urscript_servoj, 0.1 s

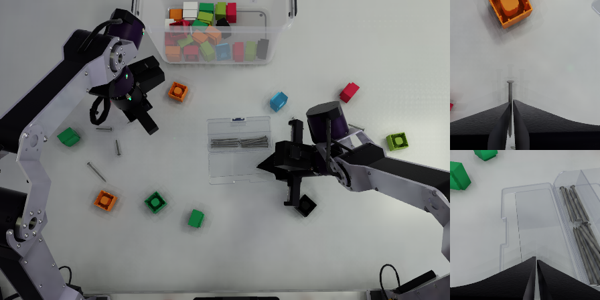R joints 24 105 39 3 -36 -51, 267 -63 14, 10 68 -72, 99 -12 2, 0. L joints -14 121 89 -58 0 39, 379 190 47, -1 -1 -100, -81 -59 1, 2. Camera 119 6 751, 24 1 -97, -3 -100 -2
servoj([0.4136, 1.8381, 0.6856, 0.0599, -0.6297, -0.8955]) # right
rq_move(255) # right
servoj([-0.2493, 2.1116, 1.5550, -1.0154, 0.0032, 0.6813]) # left
rq_move(249) # left

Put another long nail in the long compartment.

servoj([0.4133, 1.8466, 0.6786, 0.0514, -0.6220, -0.8891]) # right
rq_move(254) # right
servoj([-0.3666, 2.0990, 1.5770, -1.0491, 0.0024, 0.7080]) # left
rq_move(255) # left
